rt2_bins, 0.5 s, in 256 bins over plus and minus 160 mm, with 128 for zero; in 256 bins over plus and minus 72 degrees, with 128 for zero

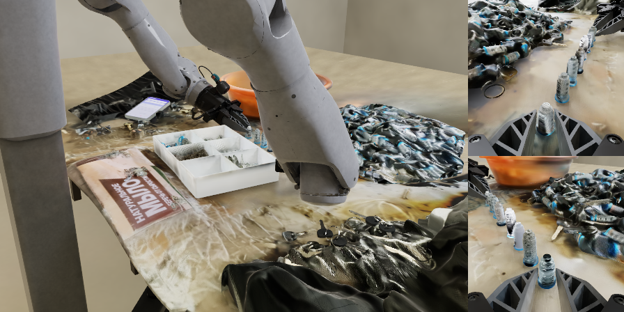R 496 -193 19, 58 74 -35, 79 -62 1, 15. L 518 66 16, 35 -83 -43, -93 -38 -2, 16. Camera -125 -849 396, 51 77 -37, 83 -55 0

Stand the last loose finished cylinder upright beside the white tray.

0 128 127 128 127 129 128 159 128 129 128 128 129 128 160
